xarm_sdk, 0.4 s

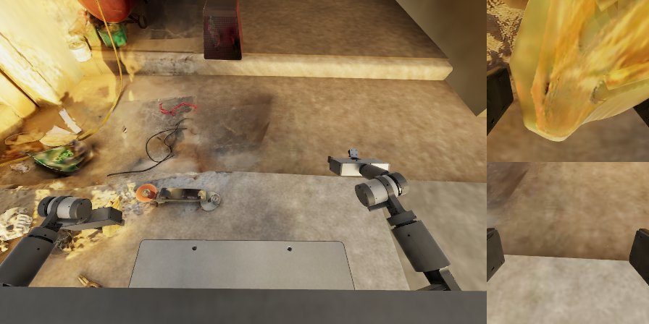R 614 -387 223, 72 0 -70, 0 -100 0, 86. L 401 524 63, 14 3 -99, 18 -98 0, 77. Base. Camera 150 -2 895, 56 0 -83, 1 -100 0
right.set_servo_cartesian([613.8, -387.4, 223.2, 179.7, -45.9, 0.0])
right.set_gripper_position(850)
left.set_servo_cartesian([400.5, 523.7, 63.3, -179.8, -8.5, 10.5])
left.set_gripper_position(761)
base.move(0.0, 0.0, 0.0)

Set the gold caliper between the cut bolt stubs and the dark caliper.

right.set_servo_cartesian([613.9, -387.4, 223.3, 179.7, -45.9, 0.1])
left.set_servo_cartesian([447.4, 580.6, 61.7, -179.8, -8.5, 10.7])
left.set_gripper_position(364)
